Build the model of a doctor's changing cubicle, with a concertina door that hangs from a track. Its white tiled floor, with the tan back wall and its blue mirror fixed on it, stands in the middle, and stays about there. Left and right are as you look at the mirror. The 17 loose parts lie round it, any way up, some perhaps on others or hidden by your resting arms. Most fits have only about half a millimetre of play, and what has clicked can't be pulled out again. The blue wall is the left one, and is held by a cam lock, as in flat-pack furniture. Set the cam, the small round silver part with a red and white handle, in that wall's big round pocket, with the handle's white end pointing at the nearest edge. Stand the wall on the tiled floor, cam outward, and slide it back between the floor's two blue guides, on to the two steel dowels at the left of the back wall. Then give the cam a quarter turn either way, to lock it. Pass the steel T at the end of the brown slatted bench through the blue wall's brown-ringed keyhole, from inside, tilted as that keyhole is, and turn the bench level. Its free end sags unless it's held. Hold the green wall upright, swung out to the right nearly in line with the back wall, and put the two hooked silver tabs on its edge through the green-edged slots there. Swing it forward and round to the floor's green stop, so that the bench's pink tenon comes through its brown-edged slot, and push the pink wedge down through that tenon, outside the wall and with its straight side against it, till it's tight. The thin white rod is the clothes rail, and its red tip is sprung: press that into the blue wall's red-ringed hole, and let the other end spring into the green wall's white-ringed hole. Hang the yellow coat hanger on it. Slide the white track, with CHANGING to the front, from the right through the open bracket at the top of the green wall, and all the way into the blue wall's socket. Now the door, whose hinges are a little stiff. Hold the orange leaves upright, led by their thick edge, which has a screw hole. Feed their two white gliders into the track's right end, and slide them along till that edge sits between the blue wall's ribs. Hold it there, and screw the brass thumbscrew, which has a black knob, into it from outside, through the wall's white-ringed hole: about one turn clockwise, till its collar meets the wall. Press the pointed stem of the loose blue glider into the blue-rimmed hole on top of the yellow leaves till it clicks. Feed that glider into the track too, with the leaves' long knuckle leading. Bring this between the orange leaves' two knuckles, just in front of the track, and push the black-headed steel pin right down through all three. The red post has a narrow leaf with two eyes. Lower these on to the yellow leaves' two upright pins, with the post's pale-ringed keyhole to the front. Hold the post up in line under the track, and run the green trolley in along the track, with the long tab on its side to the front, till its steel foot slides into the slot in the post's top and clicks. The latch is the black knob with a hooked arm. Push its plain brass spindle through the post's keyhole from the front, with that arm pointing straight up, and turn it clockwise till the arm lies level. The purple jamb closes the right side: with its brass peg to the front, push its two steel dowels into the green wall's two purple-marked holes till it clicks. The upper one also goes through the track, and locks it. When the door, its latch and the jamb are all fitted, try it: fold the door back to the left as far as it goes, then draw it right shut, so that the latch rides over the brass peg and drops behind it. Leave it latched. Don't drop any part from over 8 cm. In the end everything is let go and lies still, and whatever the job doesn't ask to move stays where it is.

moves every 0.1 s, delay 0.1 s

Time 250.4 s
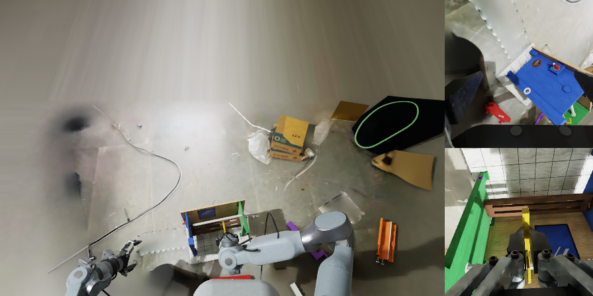C560 R496845341491587548402500481007e586746316 L409830320535581547525443579100e381737199

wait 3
R499500505500499500494
R498501509500498501494
R497501513
R498501513501499500494
R497501513
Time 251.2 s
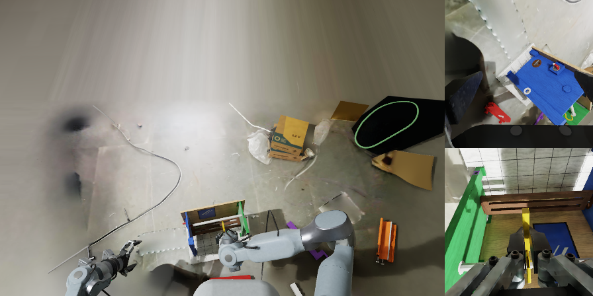C560 R495845345489587548402500479007e586745317 L409830320535581547525443579100e381737199

R496501512
R497501513
R497502513
R498501508
R499503506
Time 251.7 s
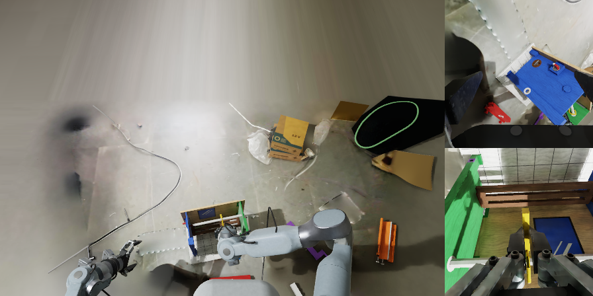C560 R494846350489587549402500479007e585745318 L409830320535581547525443579100e381737199

R498504505
R499505505
R499507503
R499508501
R499508501
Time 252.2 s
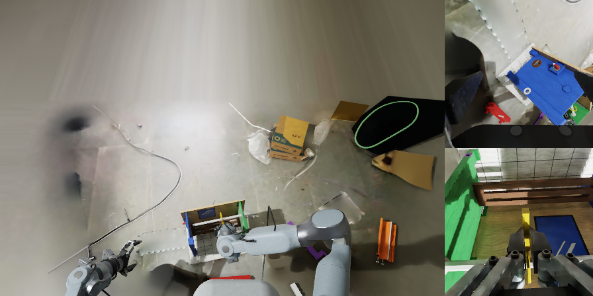C560 R493849353489587549402499479007e584745318 L409830320535581547525443579100e381737199

R500505500
R501503499
R501503499
R501502499
R501502499
R501503499
R501503499
R501502499
R501502499
R501502499
R501503499
R501503499
R501502499
R501501500500499500514
R500500501500500500511
R501500502501500500519
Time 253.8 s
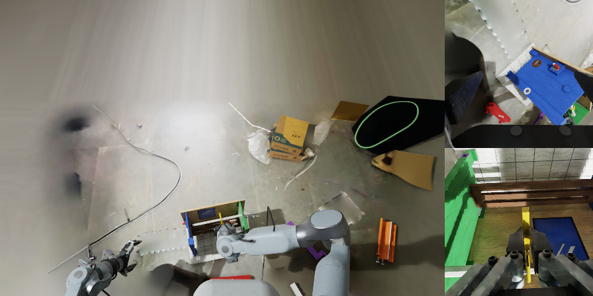C560 R493850353488587549402499478015e583746318 L409830320535581547525443579100e381737199

R501499501501500500512
R500499500500500500508
hold
hold
hold
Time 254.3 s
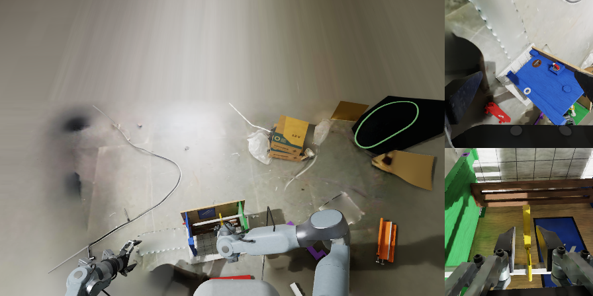C560 R493850353488586549402499478027e584745318 L409830320535581547525443579100e381737199

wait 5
R502488494
R504476487
R503470483
R502470482
R510486479500499502523
R517503476501498504523
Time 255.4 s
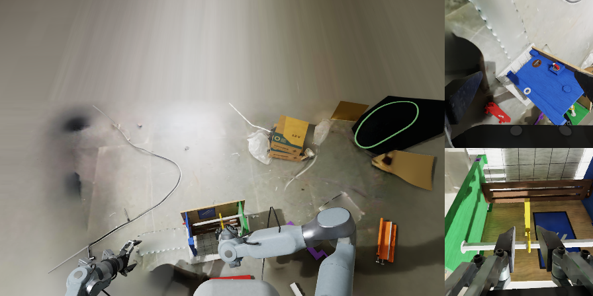C560 R495838346488586550403499478033e589741317 L409830320535581547525443579100e381737199

R521512476500498503516
R523515473499497502505e522497490
R525514476500497503500e525495489
R519510483
R520510484499498502500
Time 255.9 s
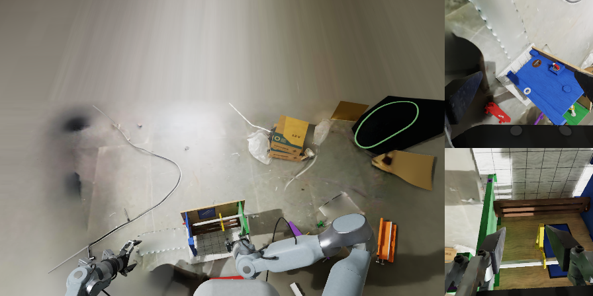C560 R507844336482585550403495475049e601740311 L409830320535581547525443579100e381737199

R522511482500496503500
R527513482
R524511481499498502500
R526511482500497504500
R534515478500497502500
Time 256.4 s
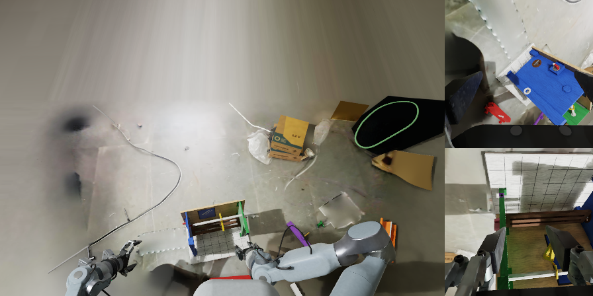C560 R517848329475583550405490469049e612737304 L409830320535581547525443579100e381737199

R522511483
R522510483499498501500
R525509483500497502500
R535513479500497501500
R522509484
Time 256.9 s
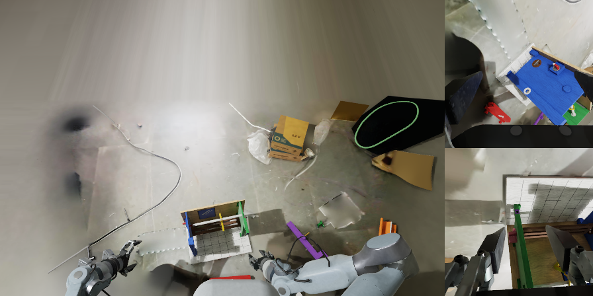C560 R530852321470582549408487464049e622734294 L409830320535581547525443579100e381737199

R523511484500499500500
R525510483501497502500
R534515477500497501500
R524511485
R521510484500499500500
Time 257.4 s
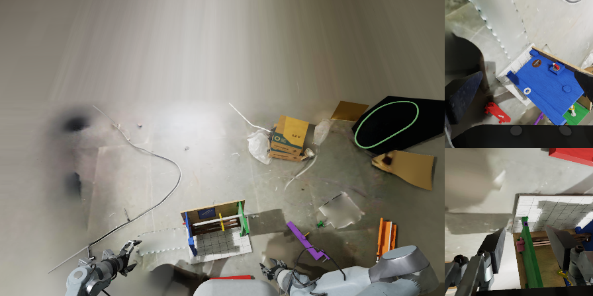C560 R541857312467581549409486461049e629730285 L409830320535581547525443579100e381737199

R524510482501497501500
R526512481
R525512481500499499500
R524511479502498500500
R521511481e509500481
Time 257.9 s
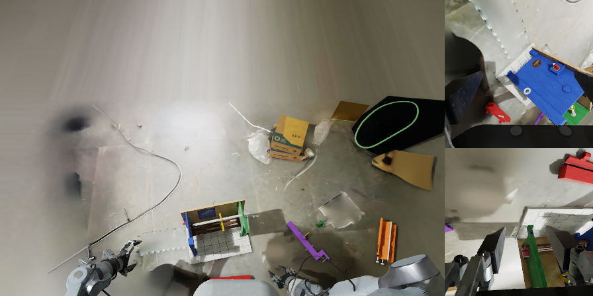C560 R551860305463579550411486457049e633729278 L409830320535581547525443579100e381737199

R521511480500498500500e509500480
R522510480
R523511482501499500500
R521511478501498500500
R523512475502498500500
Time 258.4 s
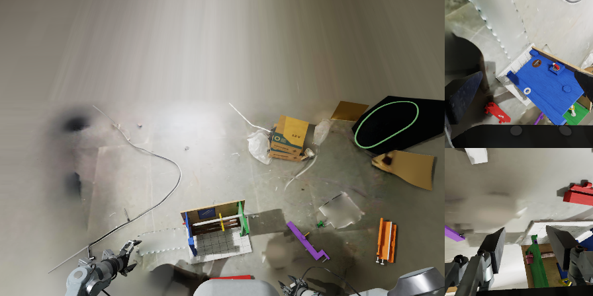C560 R560864296461577551413486454049e636729270 L409830320535581547525443579100e381737199

R523512476e506504480
R523512474501499499500e506504478
R524510475502500500500
R521511475501500500500
R522510475502499499500
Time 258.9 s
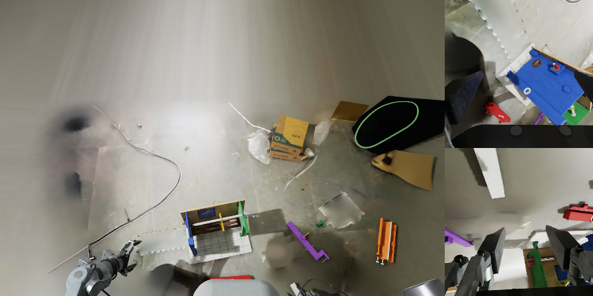C560 R570869285461575553413488453049e638731263 L409830320535581547525443579100e381737199

R524510471e503507482
R520510474501499499500e504504477
R522508476
R522508475502501500500
R523508476502501499500e505500453
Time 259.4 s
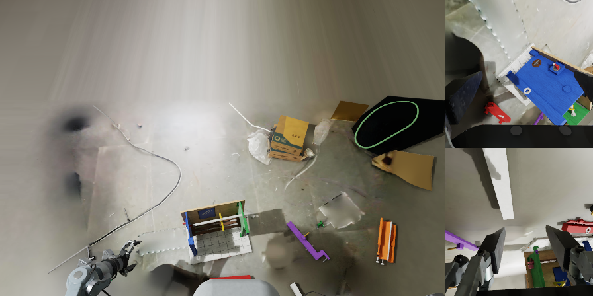C560 R579873273460573555414490451049e639733251 L409830320535581547525443579100e381737199

R524507474502501498500e503499450
R526507471502501498500
R528508467502501498500
R530509466502501498500e490497431
R533509463502501497500e484496425
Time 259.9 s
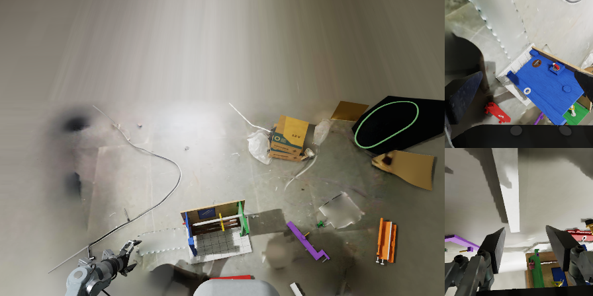C560 R586876262460571558414492450049e637733226 L409830320535581547525443579100e381737199

R537508463501502496500e478496424
R532506471501502496500e480496444
R528504478501502496500
R519503484501501497500
R516503484
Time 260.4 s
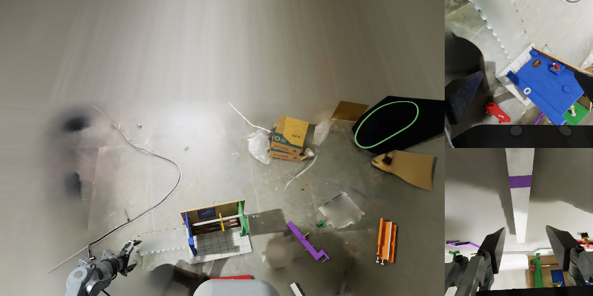C560 R597878249464571560413497451049e627734200 L409830320535581547525443579100e381737199

R512502486501501499500e477504467
R511502489e476505469
R511502491
R510501494501500498500
R507501493
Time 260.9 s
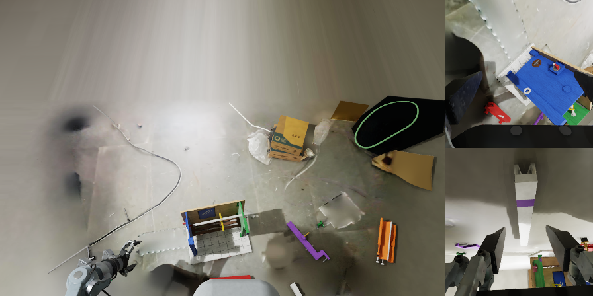C560 R601879245465571562413499451049e617736187 L409830320535581547525443579100e381737199

R507501491
R508501492
R506501494
R503501496
R501500497
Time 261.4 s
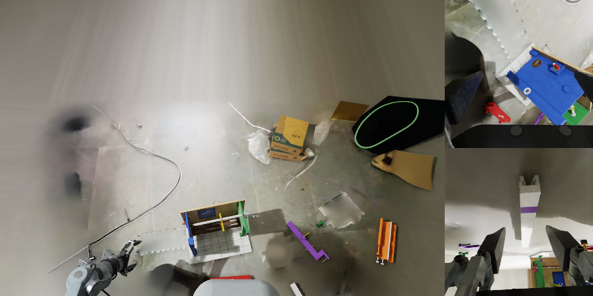C560 R603880243466571562412499452050e611738182 L409830320535581547525443579100e381737199

R500500497
R499500497
R499500497
R499500497
R500500497
R500500497
R500500498
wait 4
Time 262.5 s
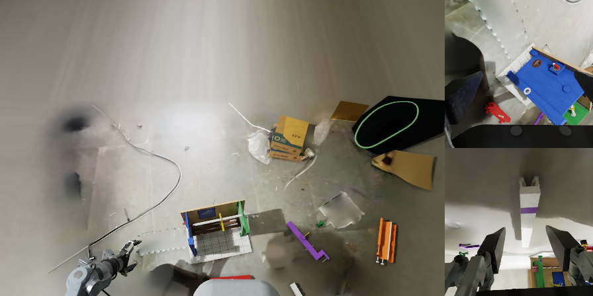C560 R603880242465571562412499452050e610739182 L409830320535581547525443579100e381737199

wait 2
R493509505500500500491
R489516509499500500491
R488516511499500500493
R491513511
R493512509e506509511
R494510508e509507513
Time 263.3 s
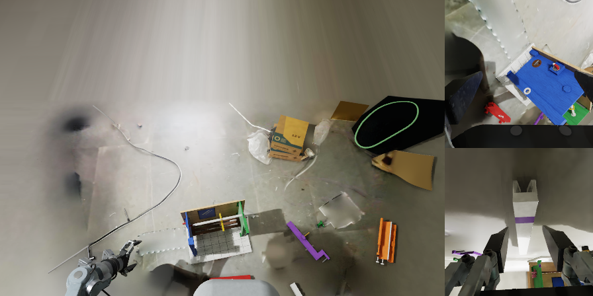C560 R599886246466571561412499452041e609743184 L409830320535581547525443579100e381737199

R495508505
R495506505
R497506506
R496506506e506505509
R496506504e508503510
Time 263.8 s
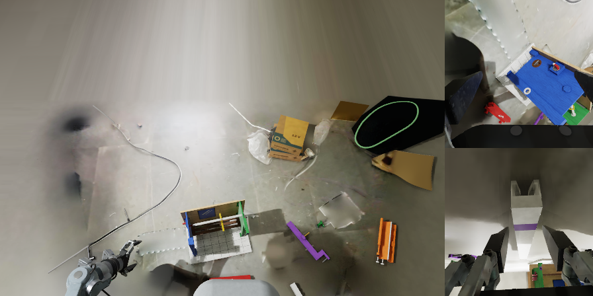C560 R597889249466571561412499452041e611746187 L409830320535581547525443579100e381737199

R496505503
R498503502500500500460
R500501502500500500460
R500501501500500500471
R499501501500500500480
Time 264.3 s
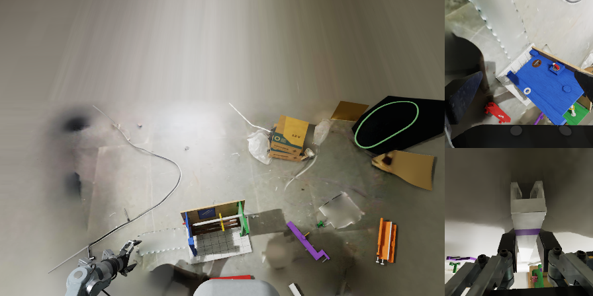C560 R596890249465571561413499451021e613746189 L409830320535581547525443579100e381737199

R499501501500500500480
R499501501500500500480
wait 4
R500487501 L511499504504507503469
R500474501 L522498509508514505469
R496471513499495501490 L530497510508516505477
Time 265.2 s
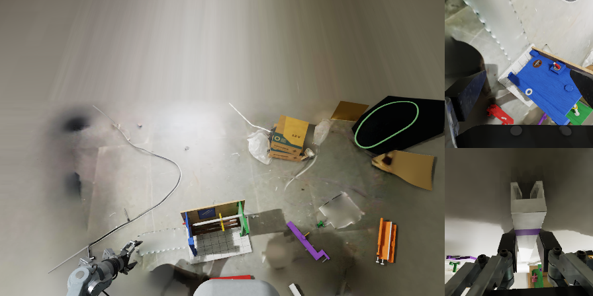C560 R597886249466572560413499451021e615743190 L412830321536580548535440572076e380737200

R492476526497491502490 L527497510508516505493e486490516
R494483526499493502490e523486522 L519497506505511503500e485485515
R493487527500492502490e521490525 L516499502503509502500
R489490526498489502490 L517499503504510503500
R490487536499488501490 L519497505505511503500
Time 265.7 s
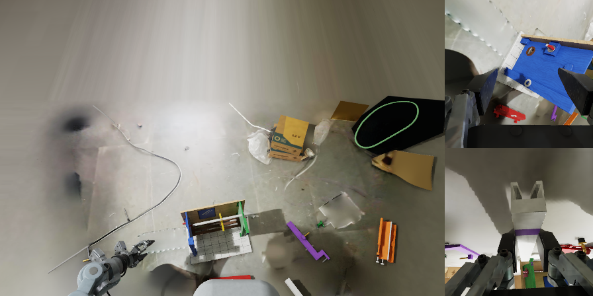C560 R595879260455574551421495439021e626735199 L421829325541578548553437557070e375733207

R490486537500488501490 L520497506506512503500e485485520
R491485537500487502490 L520497506506512503500e483481524
R492486538500488502490e516496533 L518499503504512504500
R492485538501488501490e515495534 L519499502504511504500
R490485534501487501490 L519497505505511503500
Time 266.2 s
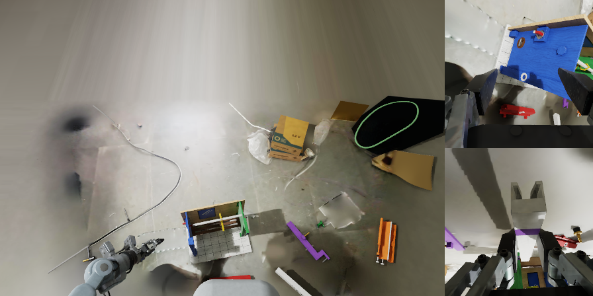C560 R592872277444573539437493423021e634733212 L430828327545576547567436538070e370728216

R490484534501487501490 L520496505506512503500e489487523
R491483536501488500490 L518497505506512503500e488484525
R491482537501488500490 L518498503505511503500
R491481537502488500490e506500526 L518498502505511503500
R495488524502493500490e505498520 L512497502504507502500
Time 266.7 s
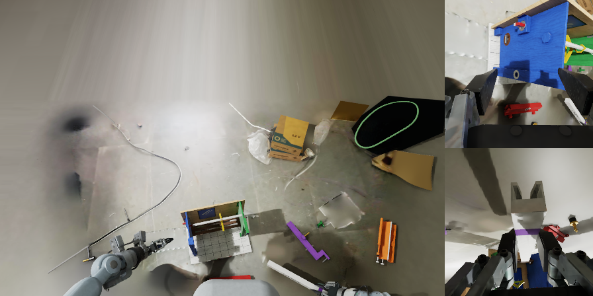C560 R588865293437573526455493411021e637733223 L439826330551574545576437517070e366724226

R495488522501493500490 L512497502504507502500
R492486523500490500490 L515497503505509503500e495491519
R493480537502489499490 L518495505506511503500e494490523
R496487526502494500490e502501516 L511497502503507501500
R495487524502494500490e502501517 L511497502503507501500
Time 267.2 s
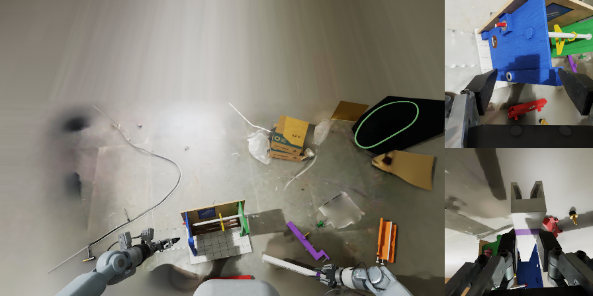C560 R586858305434573518468495405021e638735231 L445825331554572543579439502070e364722233

R495486523501490499490 L513497503505509503500
R493479536503489499490 L516495504507511503500
R495486525502494499490 L511496502504507501500
R494486524502494499490e500503517 L511497502504506501500
R493484525501491499490e499505523 L514496502506509503500
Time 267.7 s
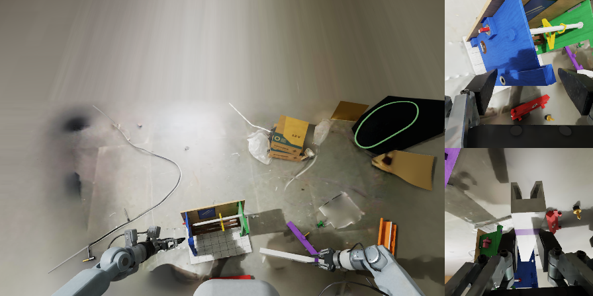C560 R583852315433574508483496402021e638738238 L450823332557571542581444485070e365724235

R493479535502489499490 L517495502506510503500
R496487525502494499490 L512495502503506501500
R494487524502495499490 L512496502504507501500
R494484525501491498490e497503526 L514497502506510502500e501506507
R491477535502490499490e495503535 L516496503506510502500e501507508
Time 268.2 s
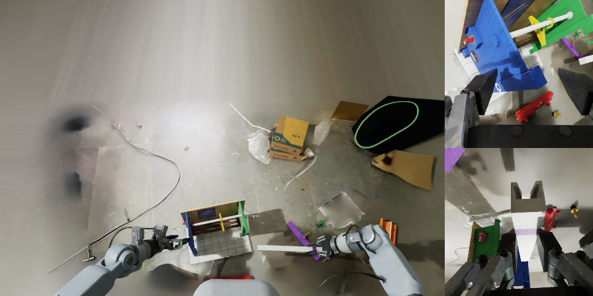C560 R581844327435576499499497400021e636743248 L457822333561569539579449467070e366729236

R495485523501494499490 L508498503504506502500
R495487522501494499490 L510498502504506502500
R494485524501491498490 L514498501505509503500
R491478535503491498490e492498537 L517497502506511502500
R492478535502490497490e492492540 L519496503507512502500e502509511
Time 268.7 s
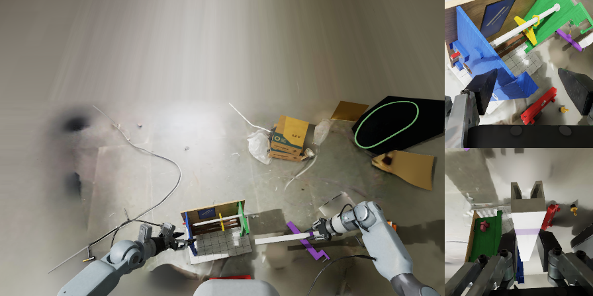C560 R578836340438578491513499401021e633745262 L463821334563568536575457450070e367734239

R494479533502489496490 L519498503508512503500e502509513
R493483528502492498490 L515498502506510503500
R493483527502493497490 L517499502506511503500
R493483528502491495490e489484537 L519500502508514504500
R492485522502493497490 L516499502505509502500
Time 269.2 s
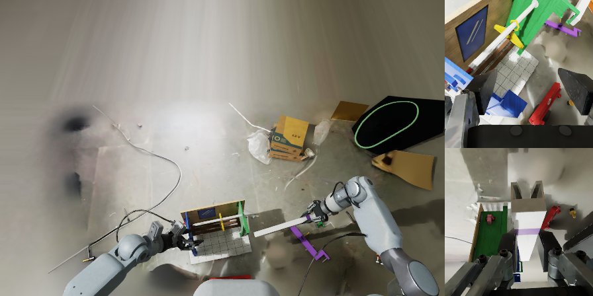C560 R575828353446582483530499405021e628743278 L472820334567568531564469429070e368739244

R491484522502493496490 L516500502505510503500e502506515
R489484523501491495490 L520501502508514504500e503508520
R488486520502493497490 L516499502505510502500
R496494509501498499490 L516500501505510502500
R503500500e503484505 L519502502508514505500
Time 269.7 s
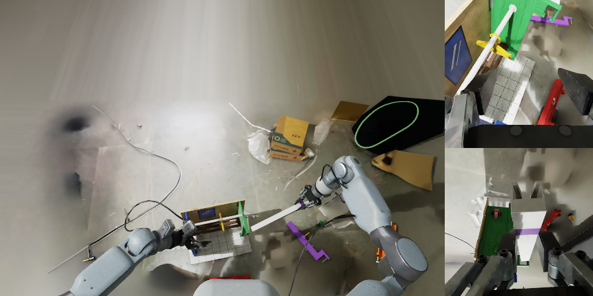C560 R571822362452585479540499408021e623737291 L479821335568569525550481416070e371744250

Re504481505 L516500501505509503500
R503499501 L514499502504508502500e503502516
L514501501505510503500e503501518
L515500502505510503500
Re502485504 L509500501503506502500
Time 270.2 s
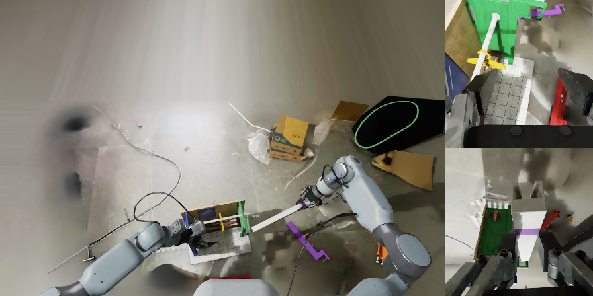C560 R572822362452585479539499408021e624732292 L488821335569570519535492407070e373748257

Re502482506 L507500501503505501500
R503500500 L507501500503505502500
L509500500503505501500
L508499500502505501500e501498512
Re501485505 L508499501502505502500e501497513
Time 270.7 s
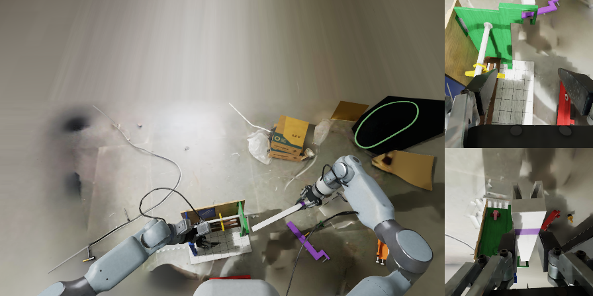C560 R572822362452585479539499408021e625728294 L491821335568571517527497404070e375750261

Re500481506 L508499502503506502500
R504500499 L505500500502504501500
R502500499
hold
hold
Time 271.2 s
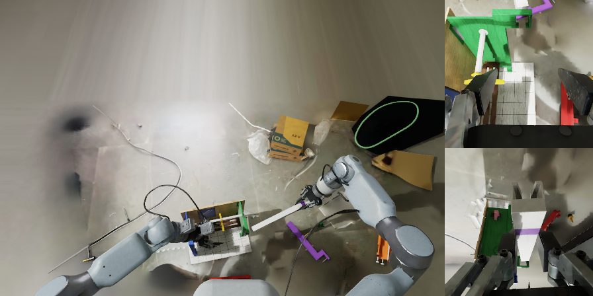C560 R572822362452585479539499408021e625723295 L493821335568572515522500402070e376749265

hold
R498499498
R496498496
R494498495501500499490
R496499497e501484502
R498499498e500485504
R502500499
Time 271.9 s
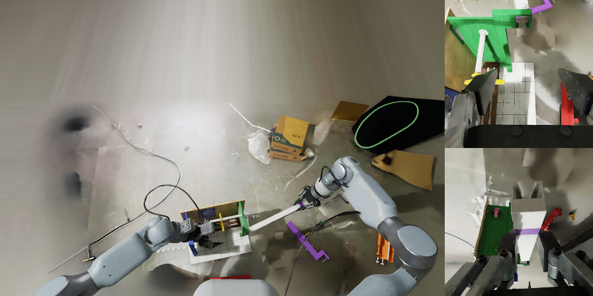C560 R570821361453586480539500408021e626721294 L493821335568572515522500402070e376749265

hold
hold
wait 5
R495500498
R491500497
R492497499
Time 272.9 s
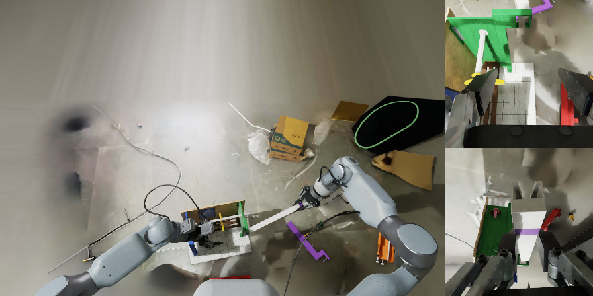C560 R568821360453586480539500408021e625719295 L493821335568572515522500402070e376749265

R497494503500501501490e497487505
R500500500499503503490e499489503
R504507496498504504490
R505510493498505505490
R505511492497505505490
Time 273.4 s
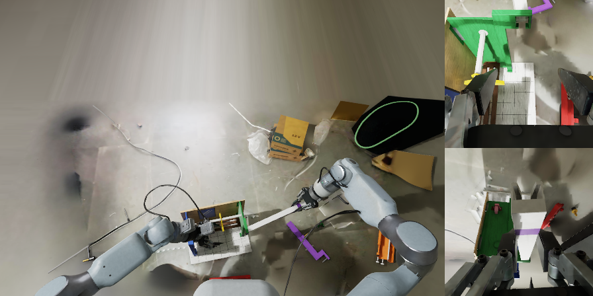C560 R567822359447583480535500406021e625718295 L493821335568572515522500402070e376749265

R504511492497505505490
R503511492498505505490
R503511492498505505490
R503511492498505505490
R502507495499503503490
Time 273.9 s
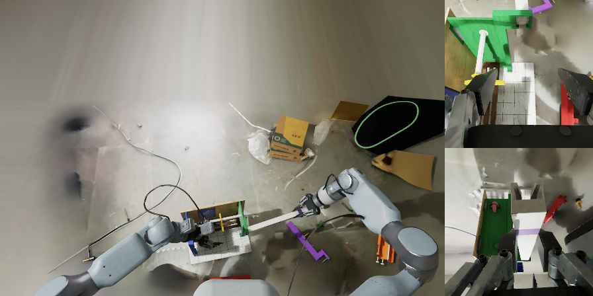C560 R568827355438577482528499404021e627721292 L493821335568572515522500402070e376749265

R502506496499503503490
R501506496499503503490
R501507494499503503490
R501504497
R501504497500501501490
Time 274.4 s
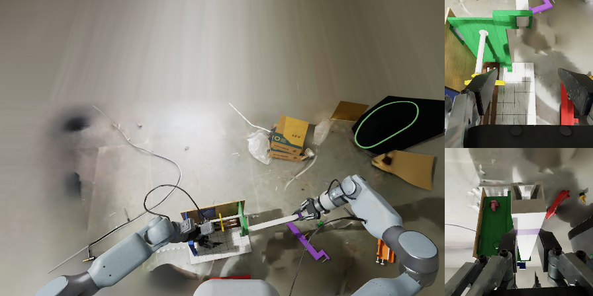C560 R568830353434574483524499403021e628723290 L493821335568572515522500402070e376749265

R501505496500502502490
R501507495499503502490
R500507495499502502490
R500504497
R502502498
